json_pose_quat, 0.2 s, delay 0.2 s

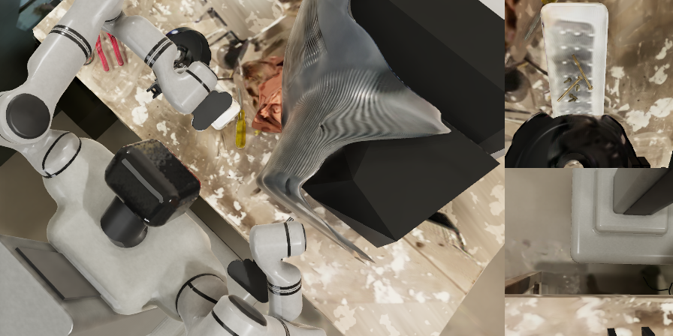R 155 -166 97, 0 6 -100, -5 100 6, 31. L 250 263 135, 1 48 -88, -100 2 0, 3. Camera 75 -197 1345, 14 14 -98, 69 -72 0
{"right": {"position": [0.155, -0.166, 0.097], "rotation": [0.001, -0.027, 0.999, 0.032], "gripper": 0.031}, "left": {"position": [0.250, 0.263, 0.135], "rotation": [0.177, -0.678, 0.692, 0.172], "gripper": 0.003}}

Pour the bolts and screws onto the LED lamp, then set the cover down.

{"right": {"rotation": [0.000, -0.027, 0.999, 0.032]}, "left": {"position": [0.239, 0.244, 0.146], "rotation": [0.073, -0.678, 0.728, 0.079], "gripper": 0.000}}
